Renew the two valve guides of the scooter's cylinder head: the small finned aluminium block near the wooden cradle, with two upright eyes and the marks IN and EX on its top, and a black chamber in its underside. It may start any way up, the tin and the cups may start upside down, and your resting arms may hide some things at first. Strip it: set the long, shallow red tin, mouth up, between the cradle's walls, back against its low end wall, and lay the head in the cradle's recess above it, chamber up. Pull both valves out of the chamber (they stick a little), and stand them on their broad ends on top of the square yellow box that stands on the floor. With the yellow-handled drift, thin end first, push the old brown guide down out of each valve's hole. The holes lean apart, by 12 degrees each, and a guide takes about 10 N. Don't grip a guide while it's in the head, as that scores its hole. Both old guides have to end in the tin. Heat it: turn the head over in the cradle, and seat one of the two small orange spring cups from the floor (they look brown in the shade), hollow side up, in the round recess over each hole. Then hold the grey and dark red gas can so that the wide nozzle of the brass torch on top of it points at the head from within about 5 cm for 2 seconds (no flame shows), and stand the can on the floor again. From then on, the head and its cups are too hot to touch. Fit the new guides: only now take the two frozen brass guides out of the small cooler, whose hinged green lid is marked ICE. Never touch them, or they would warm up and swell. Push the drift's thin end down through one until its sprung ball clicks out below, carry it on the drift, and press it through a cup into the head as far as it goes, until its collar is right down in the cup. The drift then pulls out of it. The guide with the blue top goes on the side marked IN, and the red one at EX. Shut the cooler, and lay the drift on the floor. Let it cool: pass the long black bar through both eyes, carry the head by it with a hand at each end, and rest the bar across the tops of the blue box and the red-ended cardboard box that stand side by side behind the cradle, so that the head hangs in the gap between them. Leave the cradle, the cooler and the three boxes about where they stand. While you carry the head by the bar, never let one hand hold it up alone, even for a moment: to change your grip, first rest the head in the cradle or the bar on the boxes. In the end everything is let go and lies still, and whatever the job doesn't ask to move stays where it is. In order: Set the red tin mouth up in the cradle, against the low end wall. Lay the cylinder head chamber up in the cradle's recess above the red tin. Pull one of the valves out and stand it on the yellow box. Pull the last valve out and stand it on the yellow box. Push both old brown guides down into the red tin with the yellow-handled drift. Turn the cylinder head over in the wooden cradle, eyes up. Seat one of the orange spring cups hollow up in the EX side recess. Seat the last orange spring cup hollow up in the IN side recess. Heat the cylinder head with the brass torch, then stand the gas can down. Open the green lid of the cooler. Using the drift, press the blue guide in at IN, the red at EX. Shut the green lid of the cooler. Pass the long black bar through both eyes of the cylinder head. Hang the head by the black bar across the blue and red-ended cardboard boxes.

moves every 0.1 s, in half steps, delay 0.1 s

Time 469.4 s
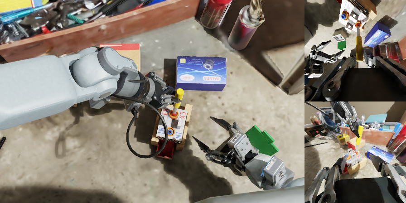C575 R532746298433542561567500574070e611672177 L519741317562579506469518593019e405633275

L505448511
L506438513
L506436513
L505458509
L505480505
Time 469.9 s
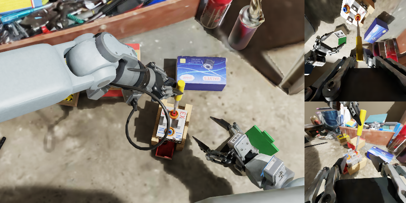C575 R532746298433542561567500574070e611672177 L519730319561579506469518593019e404629274

L502494498
L502494500
L502496500
hold
hold
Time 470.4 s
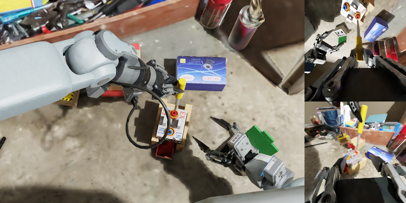C575 R532746298433542561567500574070e612672177 L520728319562578505469518593019e403628273

hold
R497500477500490500500 L493490475513492496490
R494500455500480500500 L487482448523484493490
R494502443498476500500 L490488412523484491490
R496502443498476500500 L499490405523486491490
R499502465500486500500 L496498413521486493490
R502504488 L499504423517490494490
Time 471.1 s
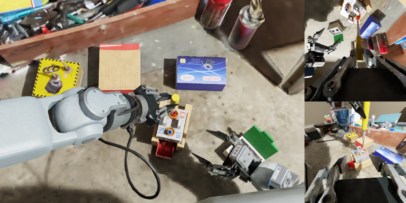C575 R530745287423542548553500585070e618669179 L515725307562570534455497589019e393631257

L499508437513490494490
L500506460506494497490
L499506465505496497490
L497502475508496497490
L497508467506494499490
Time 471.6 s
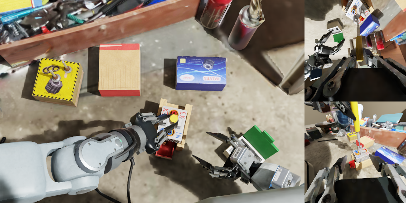C575 R530746287423542548553500585070e619668179 L515725298562565544450490586019e390634249

L498506473504496499490
L499506476503496496490
L497506481504496499490
L499506478504496499490
L499504480504496499490
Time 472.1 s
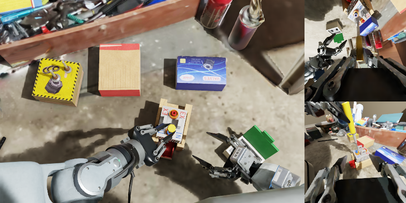C575 R530746287423542548553500585070e619668179 L514726294561562550446486583019e389636246

L498504484
L499502490e498506488
L501500496
hold
L503502496
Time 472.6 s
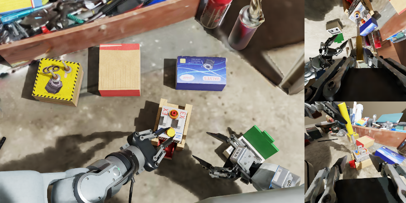C575 R530746287423542548553500585070e619668179 L513726292560561552445485582019e389637244

L503502496
hold
hold
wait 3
L496504499
L492506497
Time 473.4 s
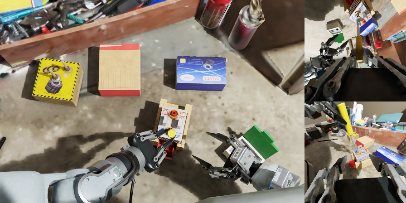C575 R530746287423542548553500585070e619668179 L514727291561561551445485582019e389638244

L494510497
L498510500
L500510502
L500510502
L500508502
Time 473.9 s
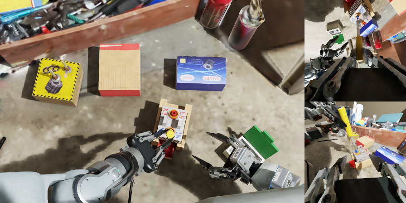C575 R530746287423542548553500585070e619668179 L513728291560561551445485582019e389638244

L500506502
L498506502
L500504502
L500504500
L500504500
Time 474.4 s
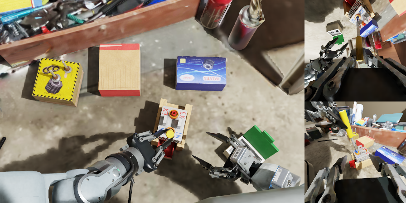C575 R530746287423542548553500585070e619668179 L513730292561561551445485582019e389639244

L498504502
L500504502
L500506502
L500508502
L500506502
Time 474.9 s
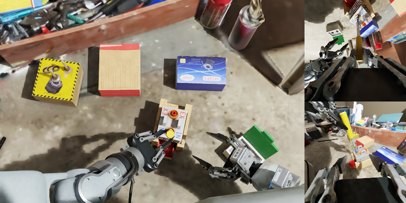C575 R530746287423542548553500585070e619668179 L513731292560561551445485582019e390639245

hold
hold
hold
L502508502
L503514506
L501520508
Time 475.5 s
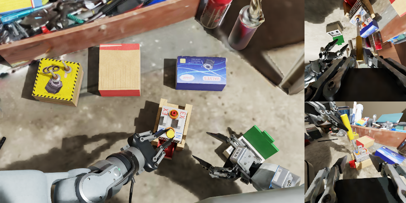C575 R530746287423542548553500585070e619668179 L513732292561561551445485582019e390640245

L501524508
L501530506
L501530506
L501522504
L499516504
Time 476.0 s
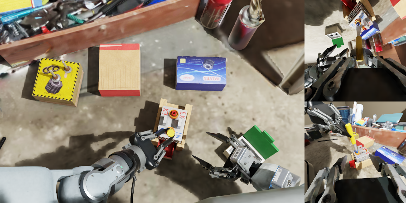C575 R530746287423542548553500585070e619668179 L514738294560561551445485582019e392643248

L499516504
L500510502
L500510502
L500514502
L496516501
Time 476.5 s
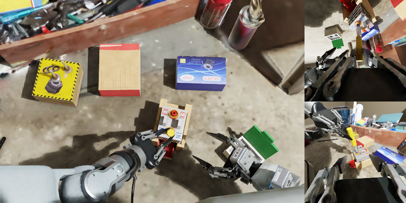C575 R530746287423542548553500585070e619668179 L514741294561561552445485582019e393645249

L494514499
L492512499
L492510499
L492510497
L492510497
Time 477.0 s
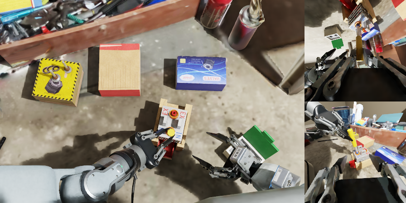C575 R530746287423542548553500585070e619668179 L514742295561560552445485582019e393645249

L492510497
L492510497
L492510497
L492510497
L492510497
L492510497
L492510497
L492510497
L492510497
L494502497
L496492497
L498484498
L502476498
L503462494
L501448492
L501440490
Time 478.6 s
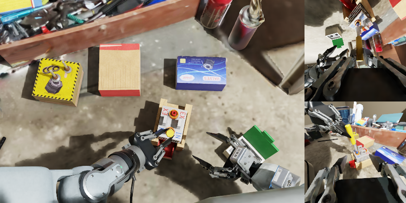C575 R530746287423542548553500585070e619668179 L513737293560561551445485582019e392643247

L503438490
L505460495
L506480499
L502492502
L502494502
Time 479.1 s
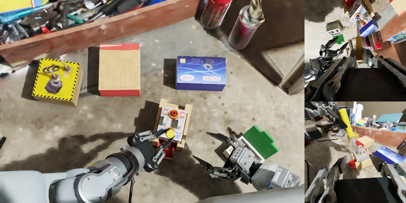C575 R530746287423542548553500585070e619668179 L513729292560561551445485582019e389639244

L504494501
L504494501
L502494502
L500496502
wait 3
L492500497488490496490
L485502492475480494490
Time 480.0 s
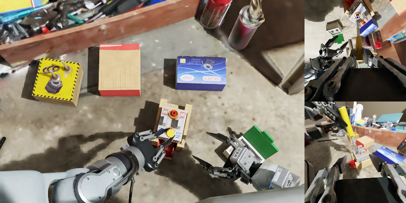C575 R530746287423542548553500585070e619668179 L513728291560562551443488581019e389638243

L483498490471476494490
L483496490470476496490
L483498490470476496490
L483496492473476494490
L481496493473476494490
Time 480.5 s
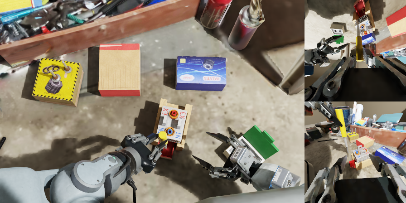C575 R530746287423542548553500585070e619668179 L508729288553572545428511568019e388636241

L481496493472476496490
L482496496472476496490
L483496494473476494490
L480498495473476494490
L480498495472476496490
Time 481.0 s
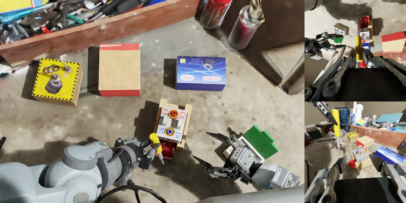C575 R530746287423542548553500585070e619668179 L504729285548581534416531545019e387634238

L478498497472476496490
L478498497472478496490e496496485
L476500497472476498490
L478502497472476496490
R500500498 L478502495472476496490
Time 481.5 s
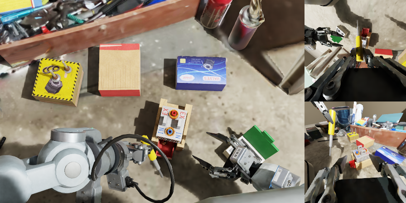C575 R530746287423542548553500585070e619668179 L499729282545587521411543516019e386632236

L474502498472474496490
L476502497470476496490
L474504496470476498490
L474502500472476498490
L474502498472474496490
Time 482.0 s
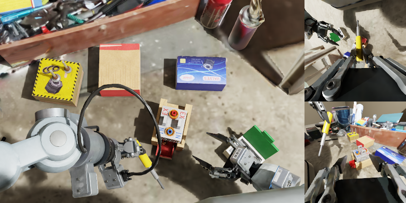C575 R530746287423542548553500585070e619668179 L495729279546588506413547484019e385630235

L474504496472474498490
L475504494470476498490
L476502497470476496490
L472504498472474496490
L472512496472474498490
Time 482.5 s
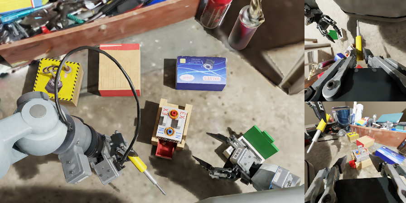C575 R530746287423542548553500585070e619668179 L490728276550586493422542453019e385629233

L475520494470476498490
L475544494468476498490
L475564490468476496490
L477578489472478498490e509538509
L479582489478482499490e511542510
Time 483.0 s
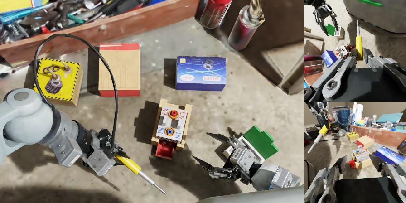C575 R530746287423542548553500585070e619668179 L485737275556581482436529429019e385631235

L485580490480484497490
L487552494488490498490
L487552492488492500490
L491564493486490498490
L487580490484488500490
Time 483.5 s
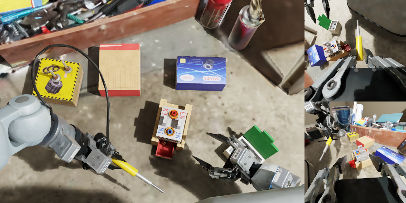C575 R530746287423542548553500585070e619668179 L483752274560577478445520419019e388639238

L485558492488490500490
R526504504495502493460 L489556492488492500490
R551510507488506486460 L489568492486490498490
R565512511486508482460 L488580488484488498490
R543506508491504489460 L483560490488490500490
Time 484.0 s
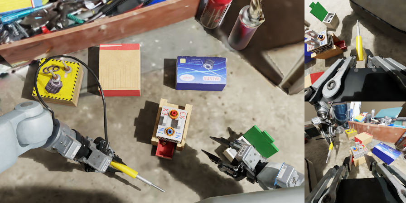C575 R536748287427549548556502583034e621666178 L482767273564573475452512413019e392648243

R543504508493504491471 L487558492488492500490e522542503
R555510508490506486486 L489566494486490500490e527552506
R565512509486508482500 L487580492484488500490
R543506508491506489500 L485558492490492501490
R547506509491506489500 L487554494494496501490
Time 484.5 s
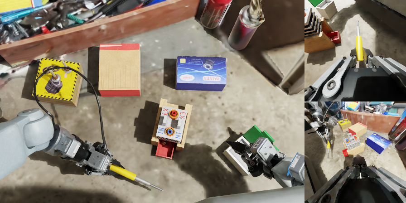C575 R549750289436561546560503580000e625662178 L480782271567569473460503408019e399659246

R563512509486508484500 L493558495
R567510511488506484500 L497560495496496501490
R565508513488506484500 L491546493
R571514510484508482500 L493532495
R565508513488508482500 L497522495
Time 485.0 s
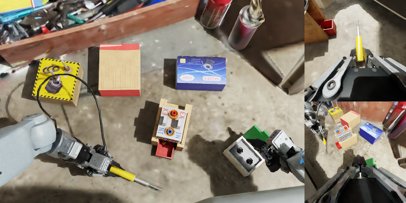C575 R564753291448574542566503575000e629660180 L479793271568568473462500407019e405666248

R565508515488508484500e529492524 L499514494
R566508515486508484500e532492529 L497506494e502510488
R565508515488506482500 L497506494e502508488
R539504512495504489500 L497506494
R529502510495502493500 L495506493500500502524
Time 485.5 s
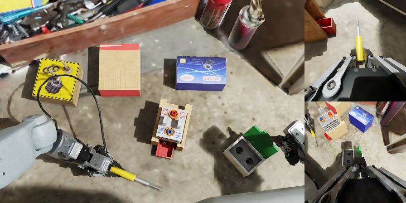C575 R579756293462585536571502570000e634658185 L479795272568568473462501407019e406668247

R533506509493504493500 L495506493500500502524
R535504511495504491500 L497504494500500500521
R527504508495504493500e520492519 L499502496500500500506
R523502507497502495500e523488521
R520504505497500495500
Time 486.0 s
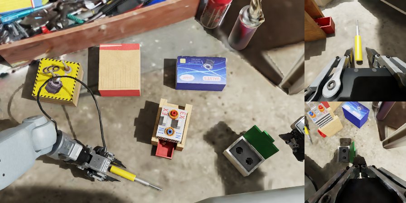C575 R587757295468589533573501568000e637658189 L479795271568568473462501407041e406668247

R516506500497502495500
R516504502497502495500
R516502504497502495500
R513502506e520488519
R507500505e518488517
